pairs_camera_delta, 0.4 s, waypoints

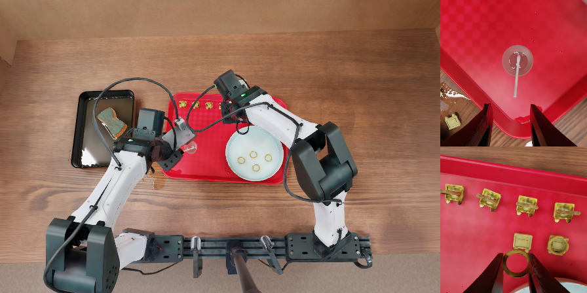R 48 -104 939, -4 -2 100, 100 -9 4, 22. L -134 12 872, 23 1 97, 67 72 -17, 35. Camera 928, -1 -31 -95

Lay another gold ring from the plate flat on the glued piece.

R: position x=+4 y=+6 z=+5 rotation rx=-1.5 ry=+0.3 rz=+0.1 grip=-10 | L: position x=+1 y=+0 z=-1 rotation rx=-0.2 ry=+0.0 rz=+0.5 grip=+1
